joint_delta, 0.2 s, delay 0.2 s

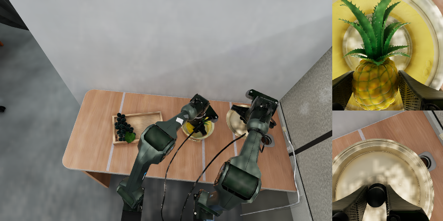R joints -24 89 -79 -2 64 2, 334 -300 198, 33 -15 -93, -41 -91 0, 22. L joints -37 118 -91 0 66 21, 340 -88 63, 3 -3 -100, -83 -56 -1, 56. Camera -90 25 931, 50 3 -86, 10 -99 3

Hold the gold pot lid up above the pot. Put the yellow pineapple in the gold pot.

R500500500500500500483 L500526493504502498484
